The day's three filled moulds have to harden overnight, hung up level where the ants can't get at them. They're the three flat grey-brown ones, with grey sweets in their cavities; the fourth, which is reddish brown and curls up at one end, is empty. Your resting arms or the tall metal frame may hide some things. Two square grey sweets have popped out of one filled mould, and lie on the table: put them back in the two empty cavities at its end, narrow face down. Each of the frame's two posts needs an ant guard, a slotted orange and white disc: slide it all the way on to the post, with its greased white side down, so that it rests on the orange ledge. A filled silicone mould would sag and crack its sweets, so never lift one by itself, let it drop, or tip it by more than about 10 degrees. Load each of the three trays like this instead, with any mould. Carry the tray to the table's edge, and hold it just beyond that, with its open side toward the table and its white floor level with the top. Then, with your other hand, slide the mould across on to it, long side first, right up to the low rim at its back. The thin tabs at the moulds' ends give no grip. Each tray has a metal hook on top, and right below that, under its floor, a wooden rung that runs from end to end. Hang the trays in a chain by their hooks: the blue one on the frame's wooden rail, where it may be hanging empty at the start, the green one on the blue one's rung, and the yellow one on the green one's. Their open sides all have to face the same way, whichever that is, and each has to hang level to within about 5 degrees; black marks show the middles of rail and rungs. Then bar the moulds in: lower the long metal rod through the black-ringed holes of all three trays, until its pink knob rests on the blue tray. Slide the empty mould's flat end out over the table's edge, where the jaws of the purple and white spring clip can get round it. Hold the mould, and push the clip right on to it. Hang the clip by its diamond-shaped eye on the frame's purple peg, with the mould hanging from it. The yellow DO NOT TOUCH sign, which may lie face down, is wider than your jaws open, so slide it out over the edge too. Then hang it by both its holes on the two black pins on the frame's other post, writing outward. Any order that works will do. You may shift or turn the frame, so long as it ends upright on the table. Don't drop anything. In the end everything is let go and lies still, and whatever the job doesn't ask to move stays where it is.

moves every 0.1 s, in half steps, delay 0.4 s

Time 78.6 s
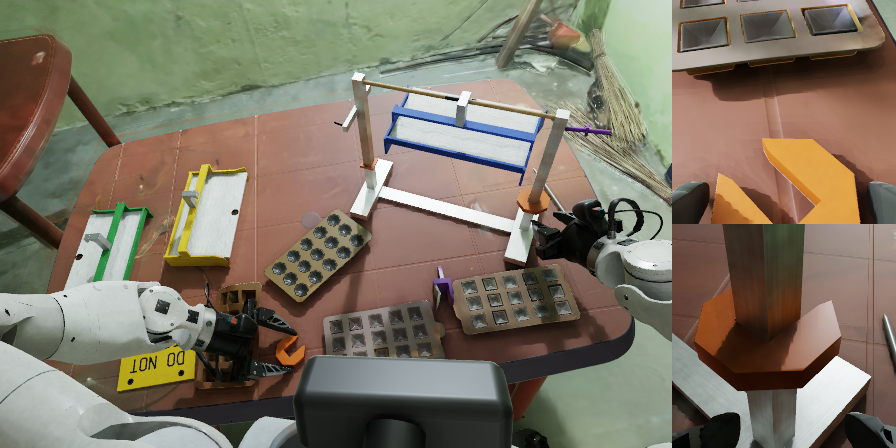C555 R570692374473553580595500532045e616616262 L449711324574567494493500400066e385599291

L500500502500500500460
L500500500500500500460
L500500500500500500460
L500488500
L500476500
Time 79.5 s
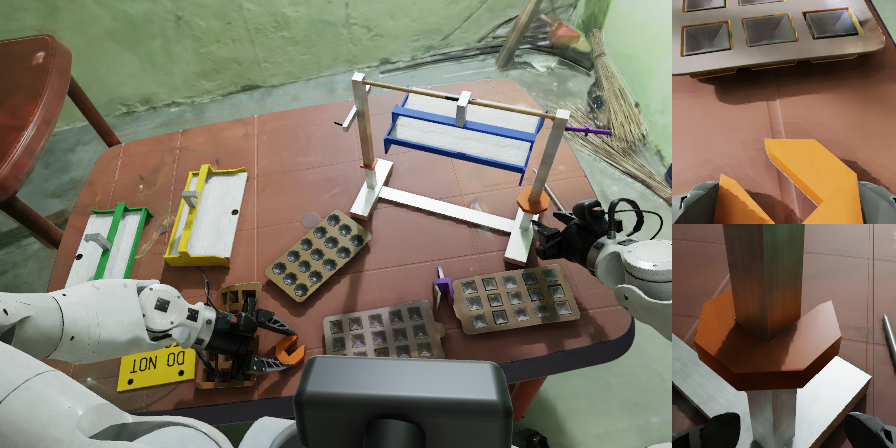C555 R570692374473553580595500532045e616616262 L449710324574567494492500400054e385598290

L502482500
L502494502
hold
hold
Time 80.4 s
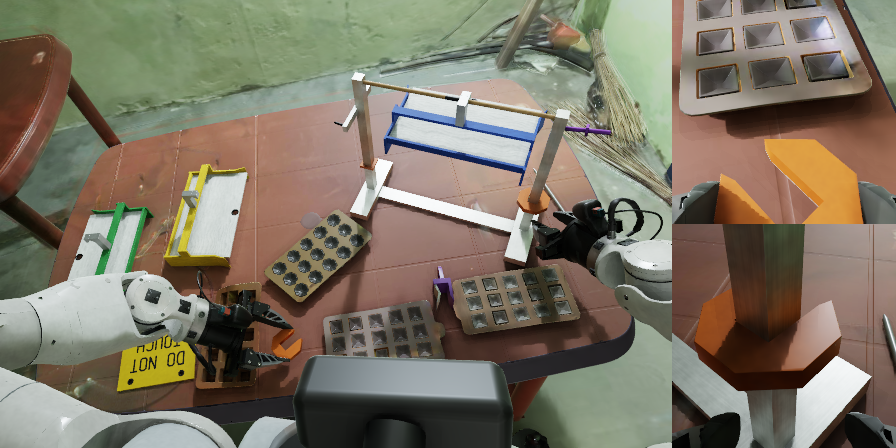C555 R570692374473553580595500532045e616616262 L449703324574567494492500400054e382595285

R422500449511506494500e490542492
R435490453514508497500e492538489
R448484461510508500500e492532489
R469488473507506503500e494520491
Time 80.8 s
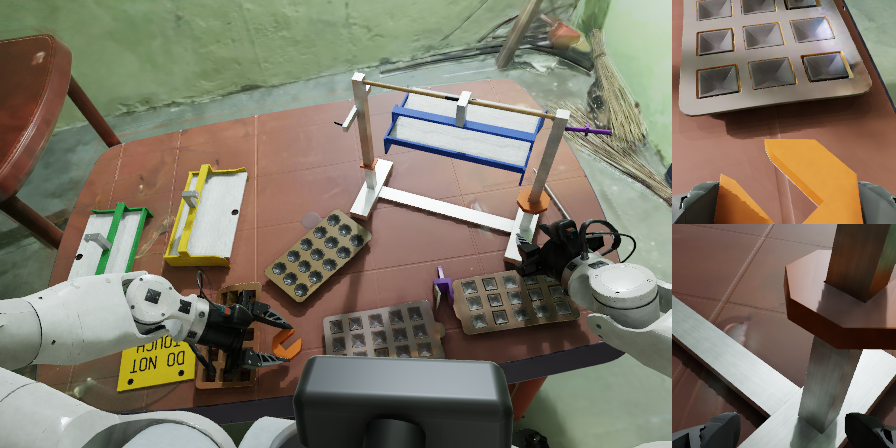C555 R561695368479551583595490529045e615621261 L449703324574567494492500400054e382595285

R486494488e499508494
R497500496
hold
hold
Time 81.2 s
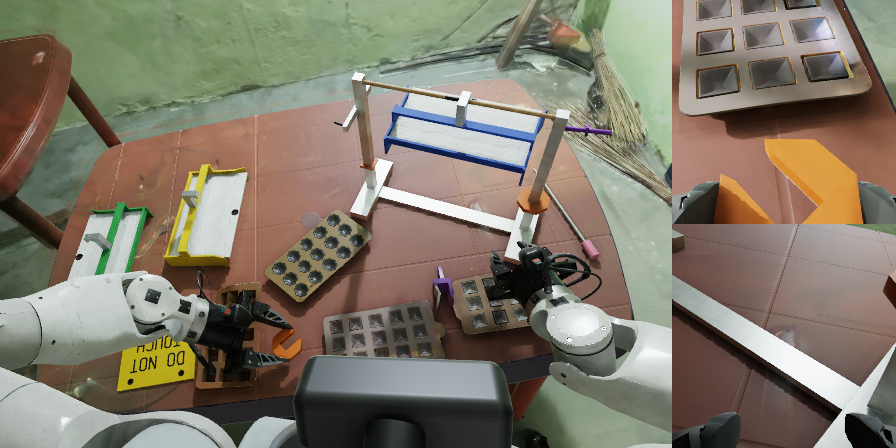C555 R550693360486544588596486523045e614628259 L449703324574567494492500400054e382595285

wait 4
R492496503e498504502
R474490513504496499500e492516512
R451480523510494498500e484534521
R433470535516496497500e471552530
R418458541520498500500e459566534
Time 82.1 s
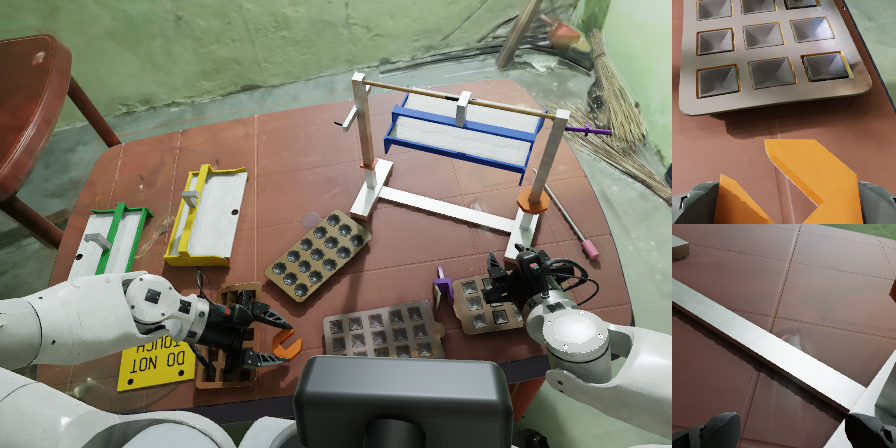C555 R549693359486543589597486522045e613630259 L449703324574567494492500400054e382595285

R409442547523500502500e446574536
R409428547525504504500e433580535
R415414546528510507500e418584531
R428408542528518509500e407584525
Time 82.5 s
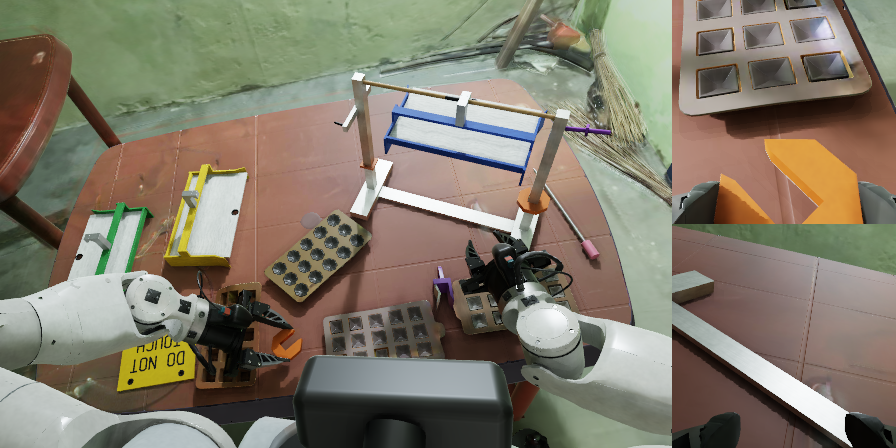C555 R538687365484535592596483524045e608637264 L449703324574567494492500400054e382595285

R448404536524524510500e396580519
R469406528521530513500e390572510
R492412522517534515500e385562503
R509428515513536514500e386550496
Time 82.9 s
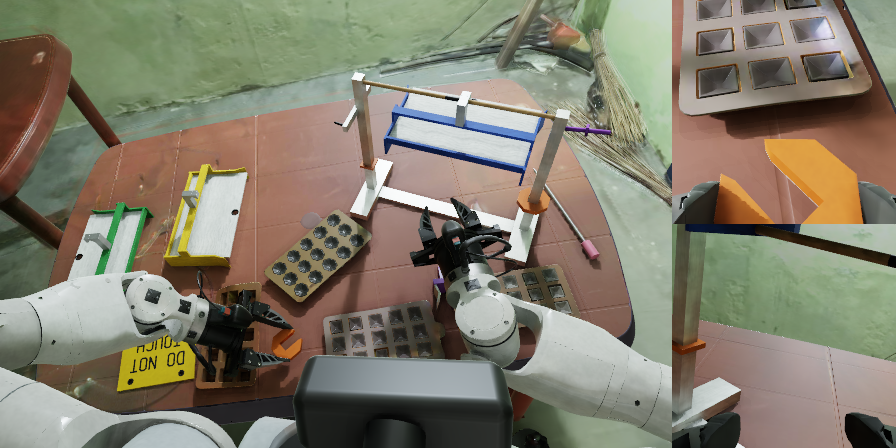C555 R519670374487515598597481515045e594653270 L449703324574567494492500400054e382595285

R525442506506540513500e389538492
R532458498501538514500e397528490
R533472494498534513500e410518488
R533486492497528509500e426510487
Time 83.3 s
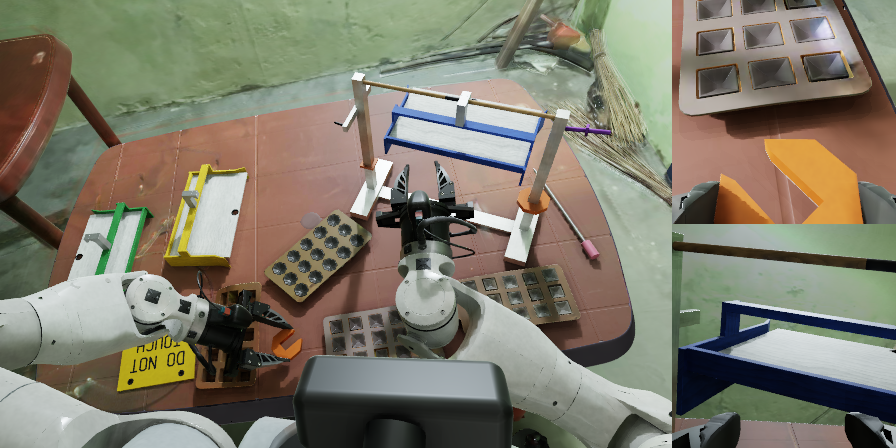C555 R514650379509499600599489491045e571667273 L449703324574567494492500400054e382595285

R525494493495520507500e447506489
R517500495494512503500e468502494
R508502499e487500498
R502504500
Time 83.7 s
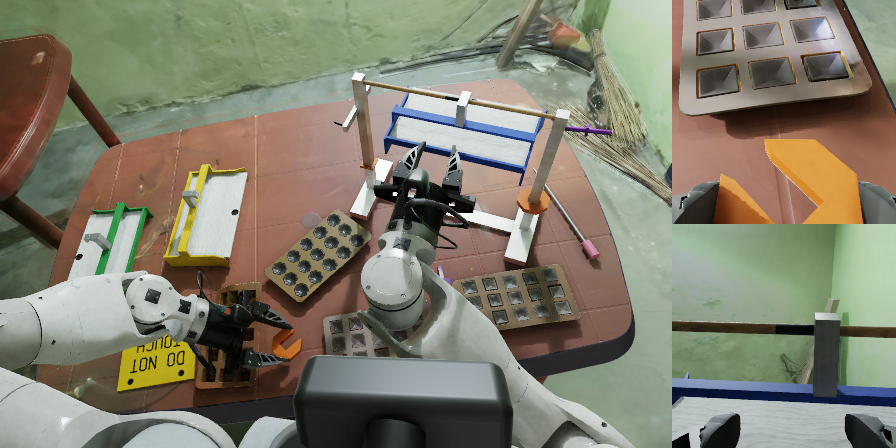C555 R521640379534499594594498466045e552673271 L449703324574567494492500400054e382595285

hold
hold
hold
hold
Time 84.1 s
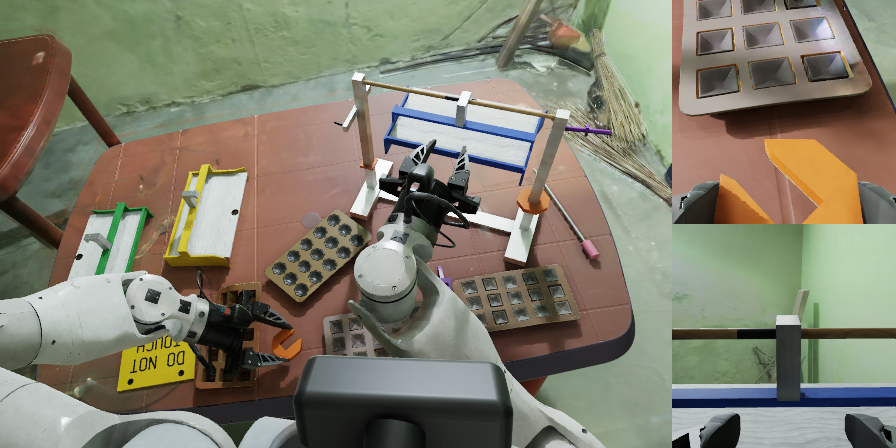C555 R524640378541502591591500459045e546673270 L449703324574567494492500400054e382595285

hold
R504502511
R510502523
R513498528
R513498528
R513498526e493498507
R512498522e493498507
R512500520
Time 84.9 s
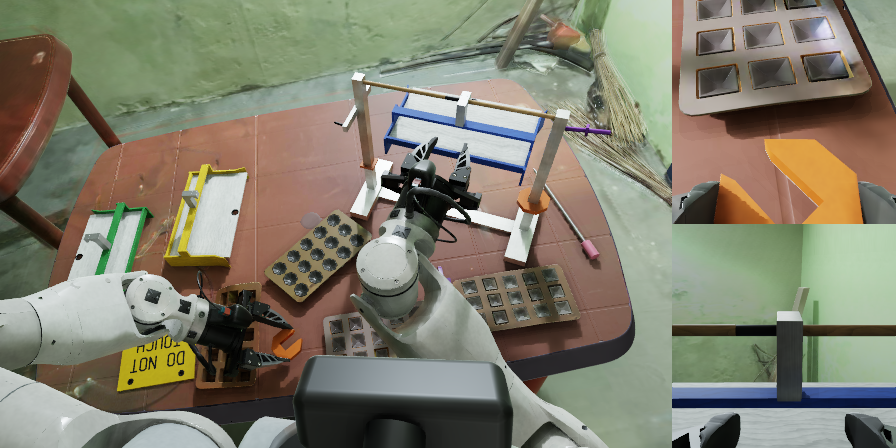C555 R525640380541502591591499459045e546673271 L449703324574567494492500400054e382595285

R509498519
R509498517
R507498515
R507498515
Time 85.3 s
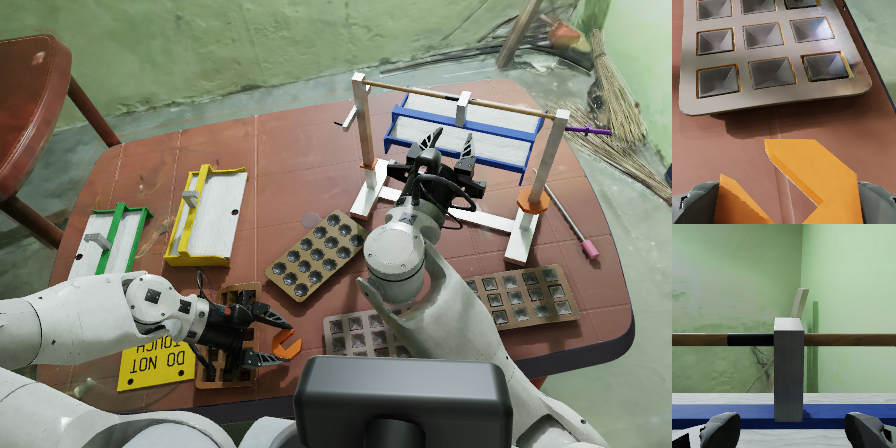C555 R527640385541502591591499459045e545672273 L449703324574567494492500400054e382595285

R506498513
R506498513
R506498511
R506498511
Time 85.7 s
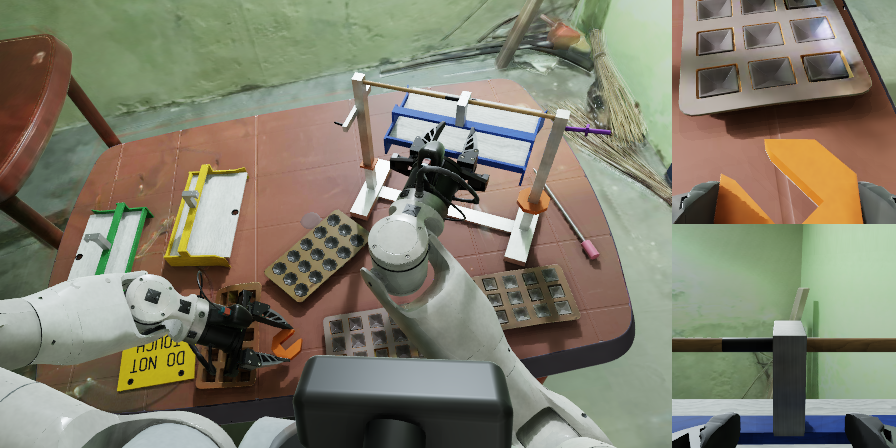C555 R528640388541502591591499459045e546672274 L449703324574567494492500400054e382595285

R504498509
R504498509
R503498508
R503498508
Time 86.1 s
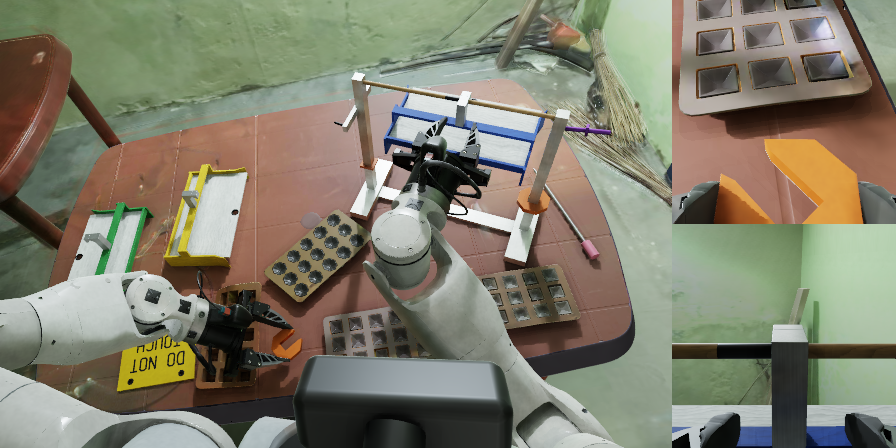C555 R530640390541502591591499459045e546671276 L449703324574567494492500400054e382595285

R503498508
R504498509
R504498509
R503498508
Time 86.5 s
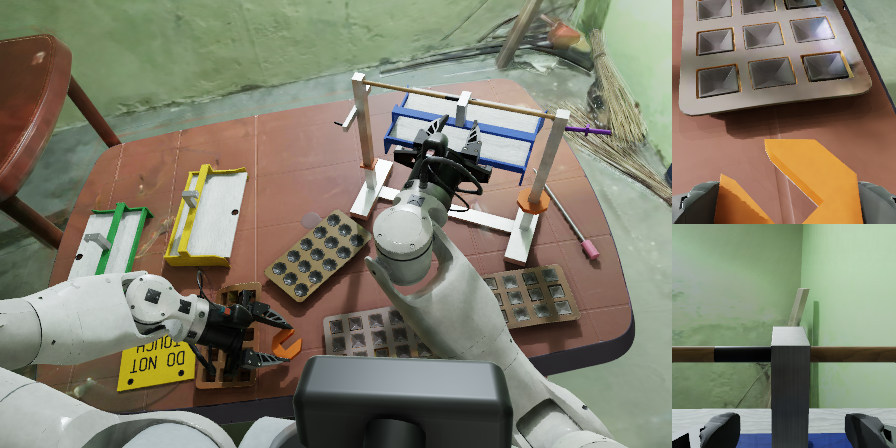C555 R530641392541502591591499459045e546671276 L449703324574567494492500400054e382595285

R503498508
R503498508
R505498507
R503498508
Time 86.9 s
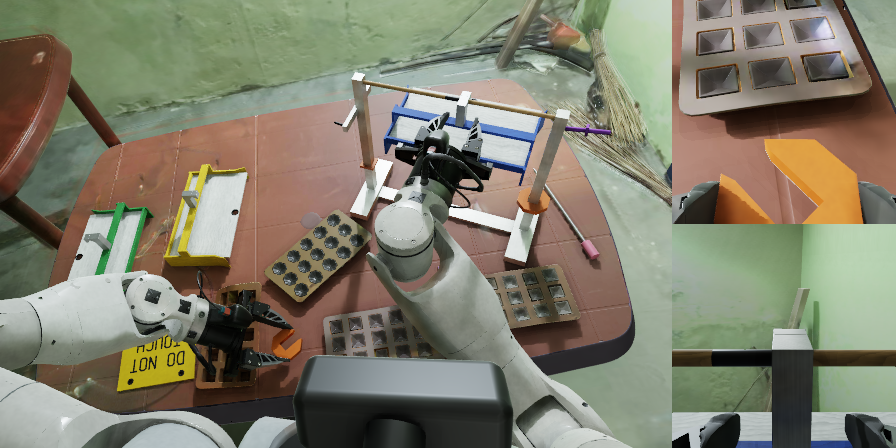C555 R531641393541502591591499459045e546670277 L449703324574567494492500400054e382595285

R503498504
hold
hold
hold
